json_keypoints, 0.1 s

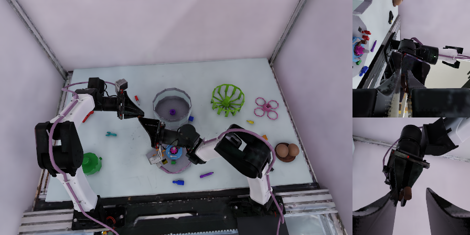R 305 117 201, 23 97 11, -32 -3 95, 36. L 353 124 195, 2 -98 -21, 3 -21 98, 5. Camera -91 5 923, 49 -2 -87, -7 -100 -1
{"right": {"points": [276.9, 0.8, 187.7, 313.5, 117.7, 174.7, 295.6, 115.9, 227.5]}, "left": {"points": [351.1, 241.6, 220.4, 353.4, 121.7, 207.1, 352.7, 127.0, 182.9]}}

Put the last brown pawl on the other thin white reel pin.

{"right": {"points": [278.4, 0.6, 186.1, 317.7, 116.5, 171.7, 300.5, 115.5, 224.6]}, "left": {"points": [351.2, 241.6, 220.5, 353.4, 122.2, 204.6, 352.8, 126.5, 185.1]}}
